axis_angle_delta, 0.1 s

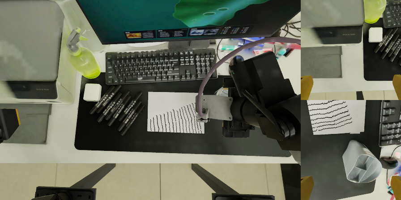R 317 -189 201, 21 0 -98, 98 1 21, 89. L 271 351 315, 47 1 -88, 0 -100 -1, 94. Camera 240 7 672, 19 2 -98, 3 -100 -2

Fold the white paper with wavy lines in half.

right position: -1.2 -1.4 0.7; rotation: -0.84 -0.54 0.01 1.6; gripper: 9.0
left position: 0.0 0.0 0.0
